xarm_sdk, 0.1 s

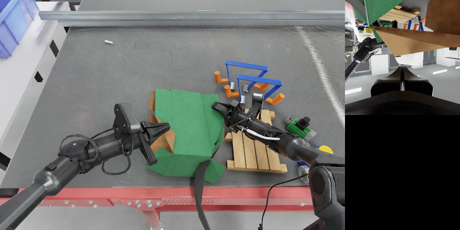R 427 -198 145, 74 66 -16, 0 24 97, 3. L 313 -18 238, 36 -92 -17, 93 37 1, 0. Camera 0 -9 746, 57 -5 -82, -10 -99 -1
right.set_servo_cartesian([426.6, -198.5, 145.5, 99.6, 10.0, 133.3])
right.set_gripper_position(30)
left.set_servo_cartesian([312.7, -17.6, 238.0, 177.6, 80.0, 109.2])
left.set_gripper_position(0)

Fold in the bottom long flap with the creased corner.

right.set_gripper_position(0)
left.set_servo_cartesian([361.6, -14.1, 245.3, 173.5, 80.7, 104.8])
